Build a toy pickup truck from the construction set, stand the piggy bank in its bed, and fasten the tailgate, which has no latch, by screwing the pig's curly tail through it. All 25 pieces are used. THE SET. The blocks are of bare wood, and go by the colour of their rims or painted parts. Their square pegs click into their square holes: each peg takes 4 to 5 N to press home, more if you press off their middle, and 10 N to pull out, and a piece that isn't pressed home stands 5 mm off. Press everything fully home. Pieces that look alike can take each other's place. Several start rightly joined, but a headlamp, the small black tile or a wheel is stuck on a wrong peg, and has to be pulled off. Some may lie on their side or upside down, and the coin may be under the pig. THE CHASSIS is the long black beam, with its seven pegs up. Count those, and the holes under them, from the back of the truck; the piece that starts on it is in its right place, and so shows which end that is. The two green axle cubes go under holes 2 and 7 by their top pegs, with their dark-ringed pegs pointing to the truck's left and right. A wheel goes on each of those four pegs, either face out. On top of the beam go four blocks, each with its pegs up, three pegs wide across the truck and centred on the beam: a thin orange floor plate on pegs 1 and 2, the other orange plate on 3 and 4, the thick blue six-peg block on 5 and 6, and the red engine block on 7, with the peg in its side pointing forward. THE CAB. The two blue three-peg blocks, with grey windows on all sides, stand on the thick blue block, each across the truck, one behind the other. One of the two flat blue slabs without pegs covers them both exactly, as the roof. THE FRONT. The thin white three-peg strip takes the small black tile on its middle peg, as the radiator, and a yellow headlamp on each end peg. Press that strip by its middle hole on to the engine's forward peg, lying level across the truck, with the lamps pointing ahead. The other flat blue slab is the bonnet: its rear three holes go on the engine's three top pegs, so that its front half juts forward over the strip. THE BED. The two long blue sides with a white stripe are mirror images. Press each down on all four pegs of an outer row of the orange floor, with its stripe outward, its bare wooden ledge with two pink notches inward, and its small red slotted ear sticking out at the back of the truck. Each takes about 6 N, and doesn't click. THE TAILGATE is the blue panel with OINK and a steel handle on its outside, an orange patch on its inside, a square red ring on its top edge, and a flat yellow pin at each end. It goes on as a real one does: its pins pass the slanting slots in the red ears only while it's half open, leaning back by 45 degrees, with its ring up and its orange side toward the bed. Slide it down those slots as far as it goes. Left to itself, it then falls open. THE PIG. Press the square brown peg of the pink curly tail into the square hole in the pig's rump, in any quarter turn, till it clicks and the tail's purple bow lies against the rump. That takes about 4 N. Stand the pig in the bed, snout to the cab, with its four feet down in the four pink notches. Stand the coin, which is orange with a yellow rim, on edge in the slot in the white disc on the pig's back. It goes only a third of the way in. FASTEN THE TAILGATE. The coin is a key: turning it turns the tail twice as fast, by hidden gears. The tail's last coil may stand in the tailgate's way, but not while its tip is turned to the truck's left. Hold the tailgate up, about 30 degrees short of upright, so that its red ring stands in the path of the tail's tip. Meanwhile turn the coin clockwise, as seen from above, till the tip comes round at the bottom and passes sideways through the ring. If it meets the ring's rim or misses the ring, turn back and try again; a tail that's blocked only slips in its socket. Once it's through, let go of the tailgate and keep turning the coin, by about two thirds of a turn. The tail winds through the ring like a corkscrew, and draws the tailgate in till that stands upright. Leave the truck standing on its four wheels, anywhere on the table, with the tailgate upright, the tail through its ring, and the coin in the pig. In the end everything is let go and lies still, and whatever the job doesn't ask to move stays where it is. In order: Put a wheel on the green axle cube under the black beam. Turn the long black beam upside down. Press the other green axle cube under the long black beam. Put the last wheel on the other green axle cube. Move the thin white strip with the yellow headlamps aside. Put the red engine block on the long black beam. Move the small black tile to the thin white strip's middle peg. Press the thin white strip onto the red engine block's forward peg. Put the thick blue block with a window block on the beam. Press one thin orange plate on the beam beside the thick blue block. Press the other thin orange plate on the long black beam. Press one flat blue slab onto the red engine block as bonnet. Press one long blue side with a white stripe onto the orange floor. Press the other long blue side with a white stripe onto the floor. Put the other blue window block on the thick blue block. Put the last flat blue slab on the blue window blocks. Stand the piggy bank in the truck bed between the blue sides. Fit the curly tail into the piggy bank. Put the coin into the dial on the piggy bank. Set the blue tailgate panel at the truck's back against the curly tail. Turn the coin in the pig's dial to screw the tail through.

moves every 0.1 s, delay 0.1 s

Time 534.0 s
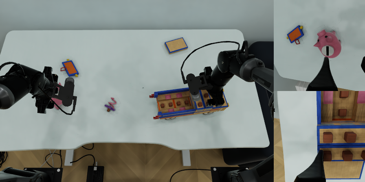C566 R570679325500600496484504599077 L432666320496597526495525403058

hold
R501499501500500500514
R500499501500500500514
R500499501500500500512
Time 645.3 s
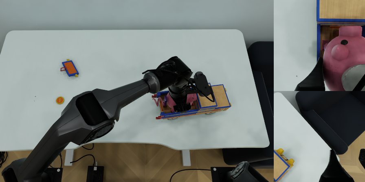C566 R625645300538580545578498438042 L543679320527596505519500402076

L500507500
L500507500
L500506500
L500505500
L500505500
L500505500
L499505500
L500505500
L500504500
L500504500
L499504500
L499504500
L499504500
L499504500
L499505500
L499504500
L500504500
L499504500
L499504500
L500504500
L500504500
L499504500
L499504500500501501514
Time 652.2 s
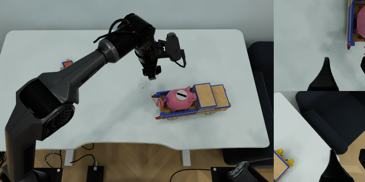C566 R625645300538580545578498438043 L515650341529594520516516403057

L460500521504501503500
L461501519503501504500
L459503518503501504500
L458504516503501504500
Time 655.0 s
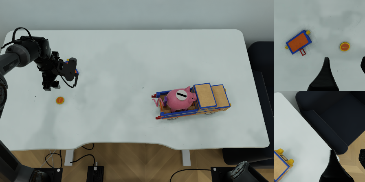C566 R625645300538580545578498438043 L427681338502600505495505400057

L477530481496502501500
L484523485497501501500
L490522489
L493521492
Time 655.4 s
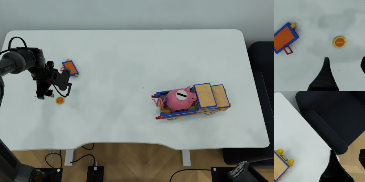C566 R625645300538580545578498438043 L421688333501600502493502400057

L495522492
L496519493498500500500
L496516493
L496514494
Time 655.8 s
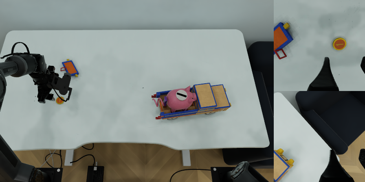C566 R625645300538580545578498438043 L421694332501600501492502400057

L497513494
L497512494
L497512494
L497511494
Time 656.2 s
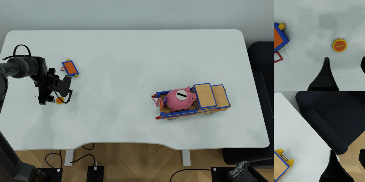C566 R625645300538580545578498438043 L420697332501600502492502400057

L497508494
L497506494
L498504495
L498504495
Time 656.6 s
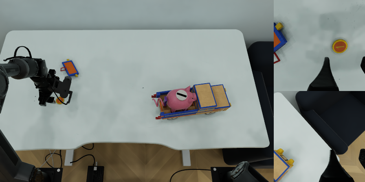C566 R625645300538580545578498438043 L420698331501600502492502400057

L498504495
L498503495
L498503495
L499503495
L499504495
L498504495
L498503495
L499503495
L499503495
L499503495
L498504495
L498503495
L499503496
L499502497
L499502497
L499502497
L499502497
L499503497
L499502497
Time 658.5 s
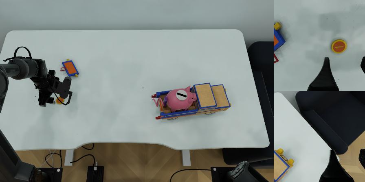C566 R625645300538580545578498438043 L420698331501600501492501400057

L499502498
hold
hold
L500508499
L501516499
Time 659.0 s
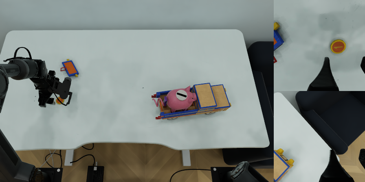C566 R625645300538580545578498438043 L420699330501600501492501400057

L502520500500500499500
L502519500
L502516501
L502510501
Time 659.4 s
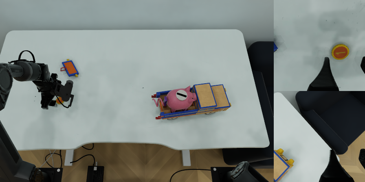C566 R625645300538580545578498438043 L420705330501600500491501400057

L502508500501499499500
L502508500
L502509500
L502510500
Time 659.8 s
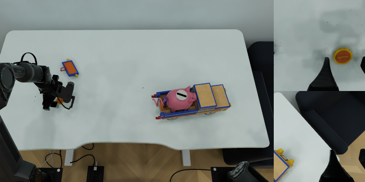C566 R625645300538580545578498438043 L420707330502600501491501400057

L502509500
L501507500
L501504500
L501502501
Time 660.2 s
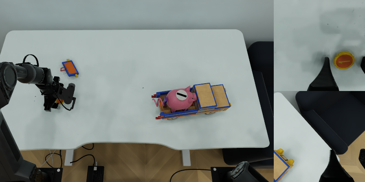C566 R625645300538580545578498438043 L421710330502600501491501400057

L501502501
L501502501
L501502500
L501502500
hold
hold
L501502501
L501502501
L501501501
L501501501
L501502501
L501502501
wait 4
L500502501500498499460
L501502501500498499460
L501502502500499499460
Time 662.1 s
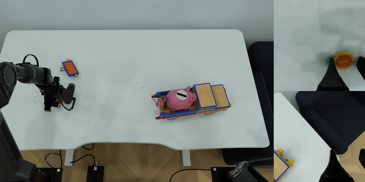C566 R625645300538580545578498438043 L421710330502600500492500400033

L502501502501499499468
L502500502501499499468
L502501502501498499468
L502501502
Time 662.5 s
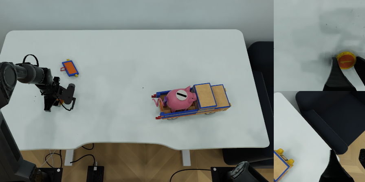C566 R625645300538580545578498438043 L421710330502600500492501400033

L502501502
L502501502
L501501502
L501501502
L501501502
L502501502
L502501502
L503487508502502500490
L503473513503506500490
L507464521505512502490
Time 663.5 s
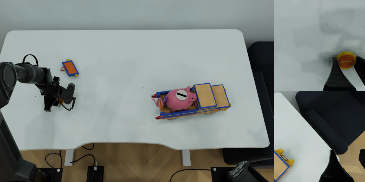C566 R625645300538580545578498438043 L420708331502600502490502400033

L512459527506517503490
L511471520504514503490
L511473515503516504490
L512472513502519506490
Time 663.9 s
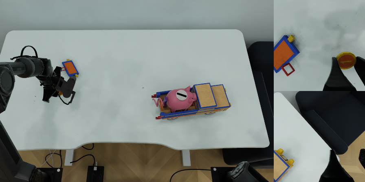C566 R625645300538580545578498438043 L423699338501600507476507403033

L516468512502522507490
L518467511503523508490
R489500511500494503471 L517469507503522508490
R479501523500488505471 L516471505502521508490
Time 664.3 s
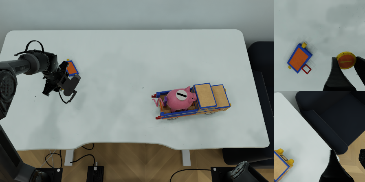C566 R625645300538581545578498438036 L428692341497599510456508411033

R476500525499487506483 L513475504502517507490
R472501527499485506500 L514476502502516507490
R469501528499484507500 L515474501503517508490
R472501524499485506500 L513477500502515507490
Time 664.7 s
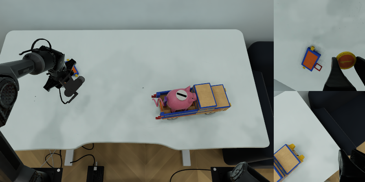C566 R616645308525583550587504450014 L433685342492599514437506422033

R469500524498485506500 L514477497502515507490
R465500524498484506500 L515477494502516508490
R468500521498485506500 L513479493502514507490
R466500520498485506500 L514479492502515508490
